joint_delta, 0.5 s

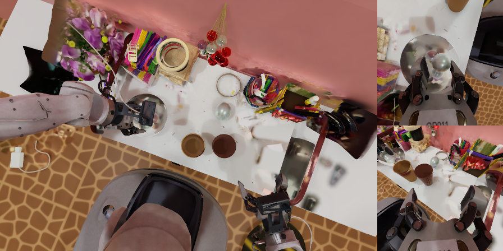R joints -130 -81 101 -122 -83 -38 16, 329 -165 137, 76 53 -37, 57 -82 0, 109. L joints 41 -32 6 -91 49 -26 -9, 348 210 50, 15 -55 -82, -97 -26 0, 54. Camera 313 41 855, 10 4 -99, 39 -92 0

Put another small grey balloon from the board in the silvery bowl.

R500500500500500500500501 L499502500497499499497501
